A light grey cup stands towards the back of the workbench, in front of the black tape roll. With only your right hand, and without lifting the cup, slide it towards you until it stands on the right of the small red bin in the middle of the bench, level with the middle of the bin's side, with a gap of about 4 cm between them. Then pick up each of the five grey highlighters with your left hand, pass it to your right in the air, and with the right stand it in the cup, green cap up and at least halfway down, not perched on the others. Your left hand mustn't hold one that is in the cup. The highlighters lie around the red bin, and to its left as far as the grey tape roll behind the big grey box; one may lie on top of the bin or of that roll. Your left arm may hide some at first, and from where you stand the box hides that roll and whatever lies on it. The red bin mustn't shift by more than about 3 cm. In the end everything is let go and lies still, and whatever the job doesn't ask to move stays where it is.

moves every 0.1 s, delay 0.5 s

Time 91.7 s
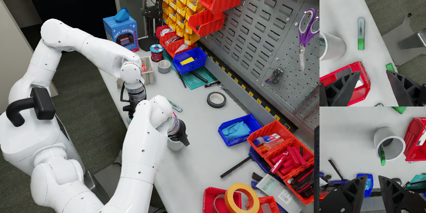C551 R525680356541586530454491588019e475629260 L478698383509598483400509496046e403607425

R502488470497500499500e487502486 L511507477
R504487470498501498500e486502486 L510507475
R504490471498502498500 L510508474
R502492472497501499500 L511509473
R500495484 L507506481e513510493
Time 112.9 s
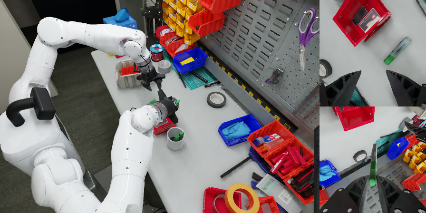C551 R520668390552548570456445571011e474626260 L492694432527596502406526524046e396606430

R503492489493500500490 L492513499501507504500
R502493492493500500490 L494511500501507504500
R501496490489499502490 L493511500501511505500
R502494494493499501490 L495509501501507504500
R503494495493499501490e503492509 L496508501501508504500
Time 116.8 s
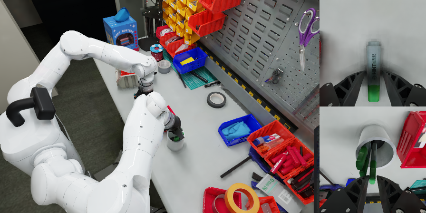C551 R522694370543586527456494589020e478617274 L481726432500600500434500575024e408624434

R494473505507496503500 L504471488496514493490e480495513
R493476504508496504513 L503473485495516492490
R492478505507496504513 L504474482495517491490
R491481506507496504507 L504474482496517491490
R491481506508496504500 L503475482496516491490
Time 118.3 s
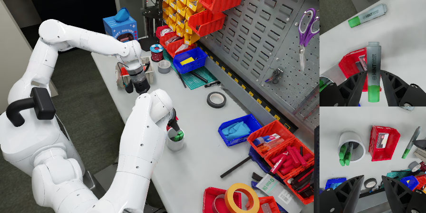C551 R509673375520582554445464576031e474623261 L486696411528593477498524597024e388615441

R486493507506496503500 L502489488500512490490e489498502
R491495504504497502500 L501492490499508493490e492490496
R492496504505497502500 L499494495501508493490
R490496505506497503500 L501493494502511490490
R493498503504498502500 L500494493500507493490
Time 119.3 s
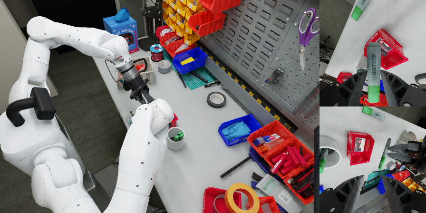C551 R498667380505572570443445561031e473631256 L487684399545582465542515589024e376614443

R496500502504498502500 L500498497501506492490
R496501503504497502500 L499499497501506492490
R496500506507496503500 L501497496503510488490
R498501503505498502500 L499500497501506493490
L498502499
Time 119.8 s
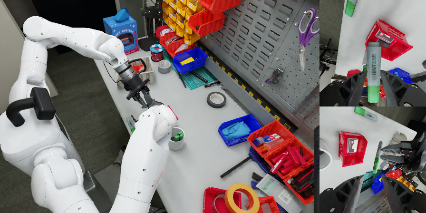C551 R495666382497564577443436551031e472635254 L488681396553574458560502580024e372615445

hold
hold
hold
hold
hold
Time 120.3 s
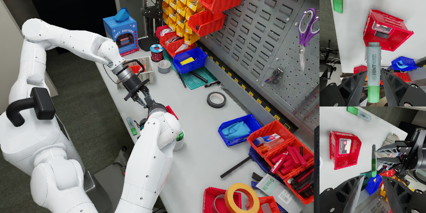C551 R494666383492559580443431545031e472638253 L488680395557568455567493574024e368618447

hold
R500505508
R499510515499501500500
R498513516
R497514516
R499510509499500500468
R499505502499500500468
R500501500499500500483
R500501500499500500490
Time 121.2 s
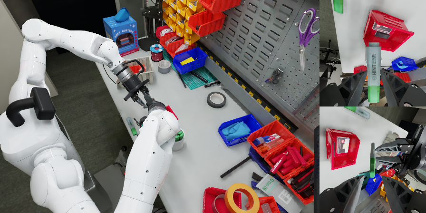C551 R494668388493559581443432545031e474636254 L488680395557568455567493574024e368618447

R500501500500500500490 L500499500500500500523
R500500500500500500490 L500499500500500500523
R505500492498501499490 L488498505501501501519
R511499485496502499490 L477498510503502502500
R514495484494503497490 L473508509505502503500
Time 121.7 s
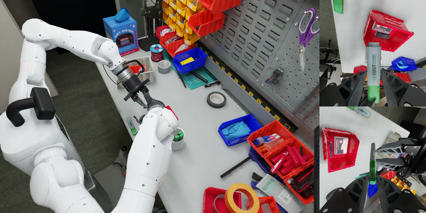C551 R493671390493560580443432546010e475635257 L488680395557569455567493574024e367618447

R514494486493504496490 L473518505506503504500
R510494489494504497490 L476519502505503504500
R511495489494504497490 L479521502505503504500
R513495487493504496490 L478526501507504505500
R511495489494503496490 L480523500506503505500
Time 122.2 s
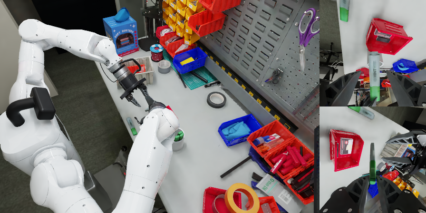C551 R497671386497564577443436551010e474634256 L481682398554572457569491572046e363619447

R513494488494504496490 L482522499506504505500
R515494486492505495490 L483523499507505506500
R510494491495503497490 L489516499504503505500
R510495491495503497490 L492513499505504505500
R513496487492505495490 L491515500507505506500
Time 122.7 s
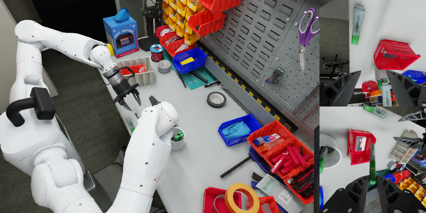C551 R502669380506573568443446562010e474631257 L469694399545580462574490566046e359619447

R509495492495503496490 L493511499505503504500
R507495494495503496490e502495505 L495509500505503505500
R509497491493505496490 L494511500506505507500
R505497497496503497490 L497507500505504504500e513496497
R505497496495504496490 L498506501505504504500
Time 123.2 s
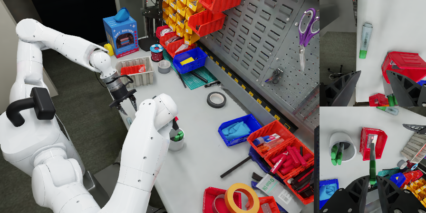C551 R508667373516580558445459572010e473627259 L464702398535588468580490559046e363617446

R506497494493505495490 L497506499506505506500
R503497497495503496490 L499504500504503505500
R504499497495504496490 L499504500504504505500
R505499495492505494490 L498506500506505507500
R502499497495503496490 L499504499504504504500
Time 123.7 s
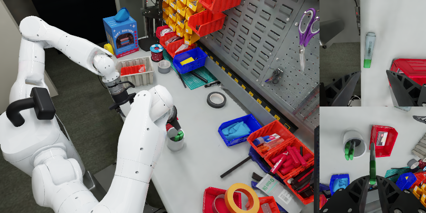C551 R512666370525584549448469580010e473622262 L461707398525593473585492553046e370613443

R502499497495503496490 L500504500504504504500
R505500494493505495490 L499506500506505507500
R502500497495503496490 L500505500504504505500
Re495492502
Re495494500
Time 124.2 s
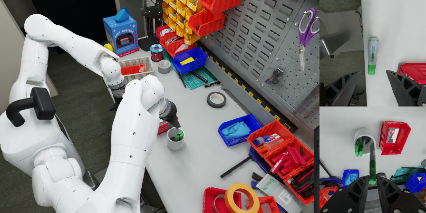C551 R514666369535586538452482586010e473617266 L460709398514597480589497546046e379609440

hold
hold
hold
hold
hold
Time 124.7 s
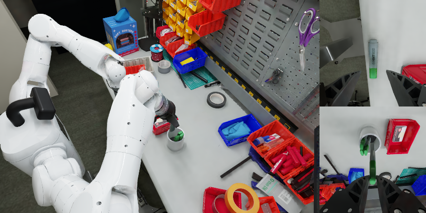C551 R515666367541586531455490589010e472613269 L460711398507598484591500541046e384607437

hold
R501515500501500500490 L500507500
R502530500502500501490 L500515500
R500525498 L499512500
R500525499 L499513499
R502531501501500500490 L501516500
R499526498 L499512499
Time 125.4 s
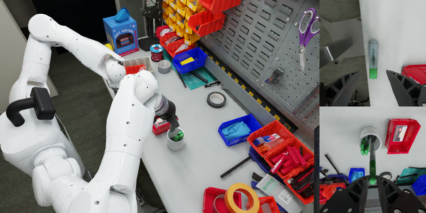C551 R516667368542585532455489588010e472613268 L460712398507598484591500541046e385608437

R498525498 L499512499
R500530500 L500516499
R498535498 L499518498
R498530498 L499517497
R499517499500500501514 L499510498500500500460
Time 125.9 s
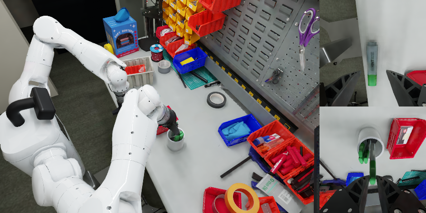C551 R516681367540586533455488588010e474619266 L460718399507598484591500541046e387611438

R499508499500500501509 L499504499500500500460
R501502500500500500505 L500500499500500500469
L500500500500500500477
R499489500 L503487500500500500477
R497476501 L506473500500500500477
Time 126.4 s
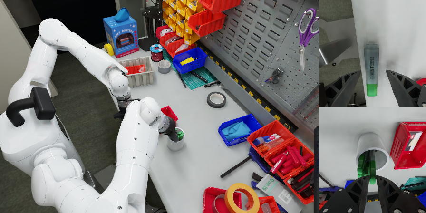C551 R516693367540586533454487588013e476622266 L460726398507598484591500541032e390613439

R495466506503500500500 L517461500495500496490
R492466508506500502500 L523458499489499493490
R489469509507501502513e498502495 L527458500487498493490
R487471509507501502513e498501496 L528460499487498493490
R484477511506500503507 L528464499488498493490
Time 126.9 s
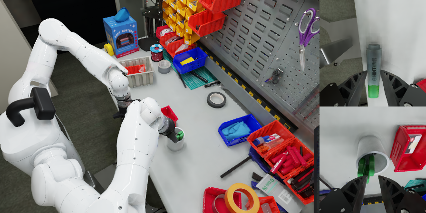C551 R515689367539586533454487588019e476622266 L460721398506598484591501541024e389613439

R485479511505500502500 L526469499488498494490
R489484508504501501500 L520477498491499496490
R487484509505501502500 L519479499490499495490
R482484512505500503500 L521477497488499494490
R482485513506500502500 L520479499487498494490
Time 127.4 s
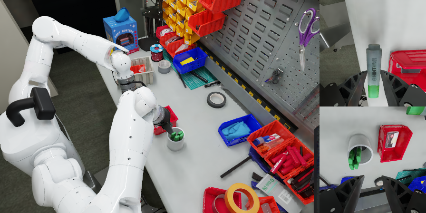C551 R507675372534584541456476586031e474620264 L473702397517591463591500542024e384612440

R485488512506500502500 L516483498487499494490
R491493507504500502500 L509491500491499497490
R494495505504500502500 L507493500491499497490
R492495506505500503500 L508490498488499495490
R495497505504500502500 L506494500492499497490
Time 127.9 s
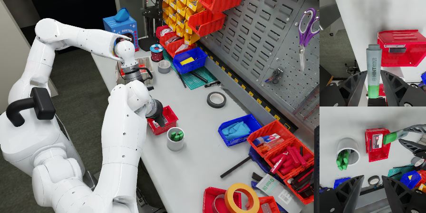C551 R499668377531582548458466584031e472618264 L483690395526580446590500543024e384617443

R496497504504500502500 L505495500492499497490
R495498505505501503500 L506492498488499495490
R496499503503501502500 L504496501491499496490
R497501503503500503500 L503497501491499497490
R496500505505500504500 L505493498488499495490
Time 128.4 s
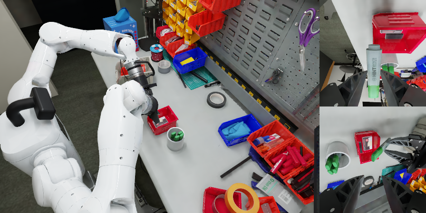C551 R495665381527579555459458581031e472619263 L487686395532568434590502544024e384623446

R497501503504500503500 L503497501492499497490
R498502503504500502500 L504497501492499497490
R499503505505500503500 L506492499488500495490
R499504503503501503500 L503497500492499497490
R501504500
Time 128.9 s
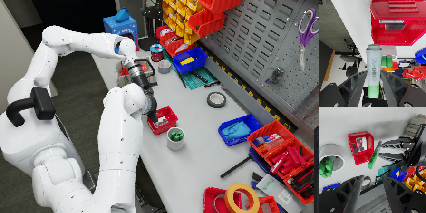C551 R493664383524576560462450578031e472621261 L489683394537552423590502544024e383628449

L500498500
L501498500
L501498500
L501498500
L501498500
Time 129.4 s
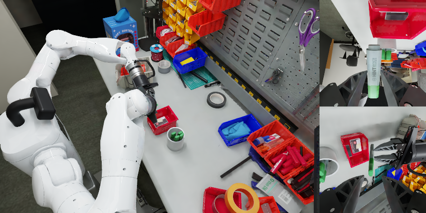C551 R492665384521573565464444575031e472624260 L490682394540541418589504545024e382634451

L501498500
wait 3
R503507505
R506514510
R506518512
R505516512
R503509507499499501468
R501504502499499501468
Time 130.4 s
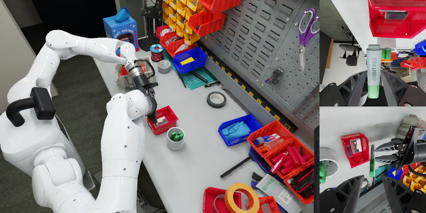C551 R493666385521573565464444575031e473624260 L491681394540540418589503545024e382634451

R500500500500500500483
R500500500500500500489
R500500500500500500489 L499500500500501500523
R500500500500500500489 L499500500500501500523
R505498492498500499490 L496496509500500500518
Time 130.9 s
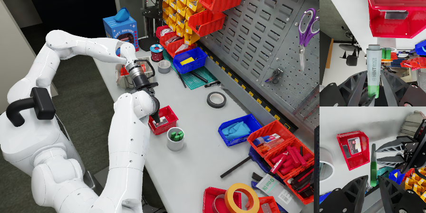C551 R495672390520574565464444575011e475623264 L491681394540540418589503545024e382634451

R510495484497500498490 L492492517
R516490482496500496490 L493491519
R520489483494500495490 L494493516
R522489485493500495490 L494495513
R522490487493500495490 L495496512
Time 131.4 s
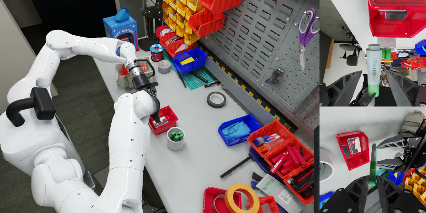C551 R495672388520575563464446576011e475623263 L490681395539540417590504544046e382634451

R520491488493500495490 L496496510
R518492490493500495490 L496496510
R511494495496500497490 L498498507
R509495496496500497490e503498506 L497499507
R509495494494500495490e503496508 L496498508
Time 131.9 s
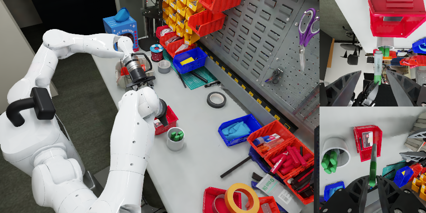C551 R505669380526580555460457581011e474622263 L487677402540540417590503544046e379633451

R505496498496500497490 L497498507
R504497498495500497490 L498498506
R506497497494499496490 L497499507
R504497498496499497490 L498500506
R505497498495500497490 L498501505
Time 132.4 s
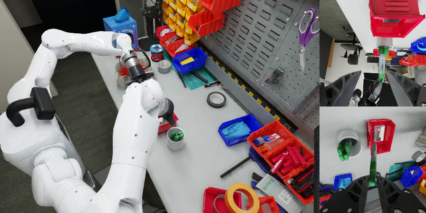C551 R512667376532583546458469585011e474619266 L485675406540540417590503544046e377633452

R506497497493500496490 L497502504
R504497498496500497490 L498502504
R504498498496500497490 L500503500
R505499497494500496490e493485510 L501505497
R503499499496499497490e494487507 L501505498
